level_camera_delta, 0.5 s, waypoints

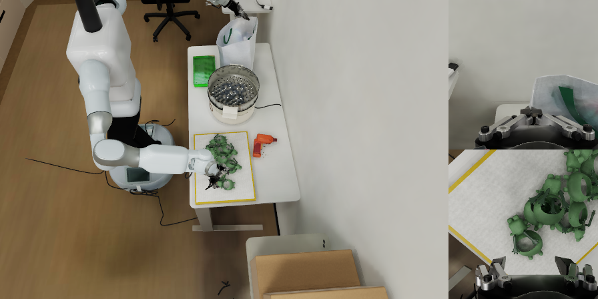R -4 1287 479, 27 96 8, 60 -24 76, 76. L 148 1114 1460, 73 68 7, 6 3 -100, 3. Camera 1415, 0 89 45, 100 0 0

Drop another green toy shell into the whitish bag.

R518580508511500495491 L500500500500500500497
